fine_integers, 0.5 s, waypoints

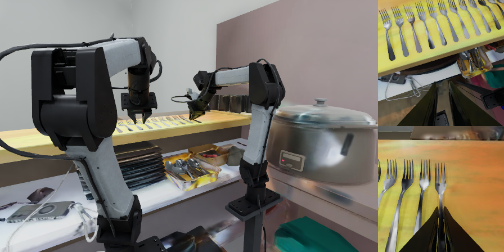R 399 -234 249, 69 3 -72, 4 -100 0, 10. L 231 91 292, 59 -17 -79, -28 -96 0, 24. Camera -401 311 400, 82 -54 -20, -55 -83 0
39880,-23396,24888,-28978,-577,-11669,1025,23082,9056,29188,28615,-4038,9750,2400

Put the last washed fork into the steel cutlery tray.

38534,-23460,28493,-28985,-569,-11654,0,23076,9051,29198,28603,-4046,9734,2478
